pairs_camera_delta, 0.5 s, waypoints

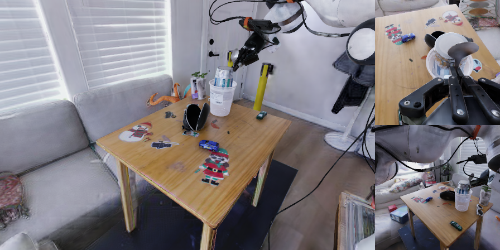R 199 -241 830, -65 76 -8, -57 -41 71, 6. Camera 410, 1 -86 -51

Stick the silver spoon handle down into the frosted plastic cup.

position x=-1 y=+10 z=+4 rotation rx=+1.8 ry=+0.3 rz=-0.4 grip=-6
